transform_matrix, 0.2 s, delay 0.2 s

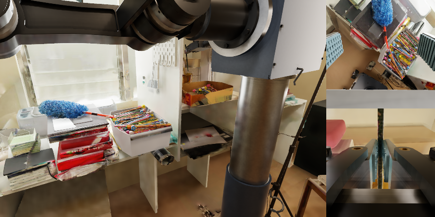R 652 -250 472, 95 -21 -23, -22 -98 -1, 6. L 297 493 616, 55 -2 -84, 50 -79 34, 84. Camera -302 599 517, 78 -54 -33, -57 -82 0
right matrix: 0.225 -0.219 0.949 0.652 -0.057 -0.976 -0.211 -0.250 0.973 -0.006 -0.232 0.472; gripper: 0.006
left matrix: 0.671 0.500 0.548 0.297 0.607 -0.795 -0.018 0.493 0.426 0.345 -0.836 0.616; gripper: 0.084

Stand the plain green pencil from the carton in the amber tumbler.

right matrix: 0.118 -0.212 0.970 0.676 -0.001 -0.977 -0.213 -0.282 0.993 0.024 -0.116 0.479; gripper: 0.002
left matrix: 0.671 0.500 0.547 0.296 0.606 -0.795 -0.017 0.493 0.426 0.343 -0.837 0.616
